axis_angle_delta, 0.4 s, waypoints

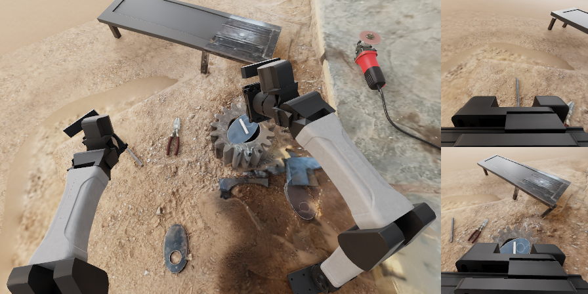R 490 -207 250, 74 7 -67, 7 -100 -2, 20. L 569 248 137, 71 31 -63, 44 -89 6, 23. Camera 164 -13 764, 43 -12 -90, -29 -96 -1

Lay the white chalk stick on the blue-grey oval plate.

right position: -3.6 -0.6 2.0; rotation: -0.29 0.96 -0.04 1.3; gripper: 2.0
left rotation: -0.38 -0.74 -0.55 0.1; gripper: 2.3
